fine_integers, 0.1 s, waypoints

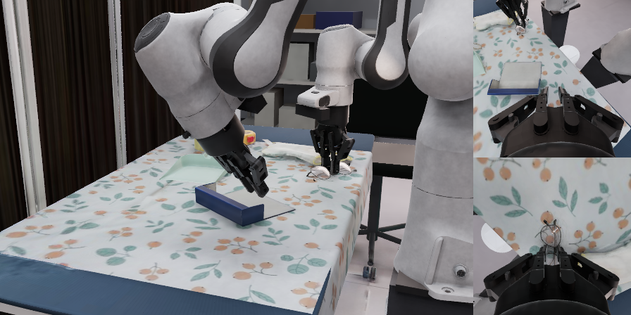R 268 -164 24, 0 -1 -100, 83 -56 0, 22. L 315 244 100, -29 -50 -82, -86 51 0, 24. Camera 15 1061 406, 36 -89 -28, -93 -38 0
26750,-16375,2367,27737,14656,-119,2166,31471,24364,10048,12793,-22374,4061,2362

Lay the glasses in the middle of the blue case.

27112,-16295,6747,28462,13282,-19,2106,31483,24358,10027,12906,-22377,3989,2403
